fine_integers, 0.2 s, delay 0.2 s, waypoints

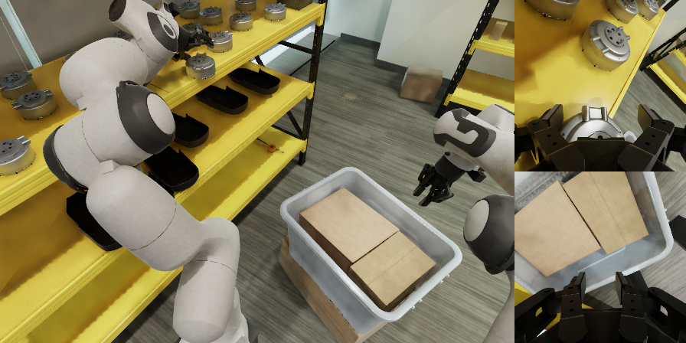R 635 -51 162, -26 24 -94, -77 -64 5, 35. L 532 731 463, 77 -1 -64, 43 -73 53, 85. Camera -202 -15 959, 57 40 -72, 58 -82 -1
63545,-5135,16187,-27025,12788,5181,3546,53246,73059,46331,24089,9434,11264,8494

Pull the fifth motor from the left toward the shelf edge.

63609,-5092,16236,-26957,12912,5093,3593,53115,72947,46328,24081,9525,11242,8500
